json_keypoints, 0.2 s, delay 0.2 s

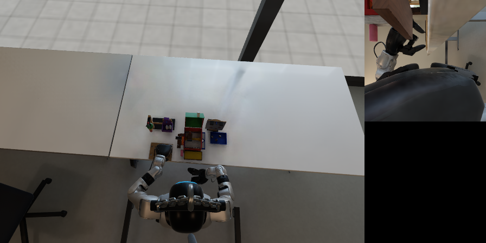R 201 -21 5, 39 92 2, 0 2 -100, 19, tips -29 69 133, -27 91 125, -56 38 53. L 285 103 15, -13 -31 -94, 94 -35 -1, 33, tips 30 61 129, 31 101 125, 58 42 50. Camera 26 15 1137, 40 1 -92, 3 -100 0
{"right": {"points": [155.1, -132.1, 2.1, 201.4, -21.8, 23.9, 201.4, -21.0, -14.7], "thumb": [-29.1, 69.1, 132.9], "index": [-27.2, 91.3, 124.7], "middle": [-56.1, 38.5, 53.1]}, "left": {"points": [300.6, 140.2, 128.1, 309.9, 93.8, 14.6, 260.1, 112.6, 15.4], "thumb": [29.5, 60.8, 128.6], "index": [30.7, 101.0, 125.1], "middle": [58.3, 42.5, 50.4]}}

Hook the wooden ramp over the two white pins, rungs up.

{"right": {"points": [155.3, -132.2, 2.1, 201.6, -22.0, 27.0, 201.6, -21.0, -18.1], "thumb": [-29.0, 69.8, 132.8], "index": [-27.0, 90.7, 124.4], "middle": [-56.1, 38.5, 53.0]}, "left": {"points": [297.0, 137.0, 123.4, 305.1, 89.5, 9.7, 250.8, 110.7, 11.9], "thumb": [29.4, 61.5, 128.5]}}
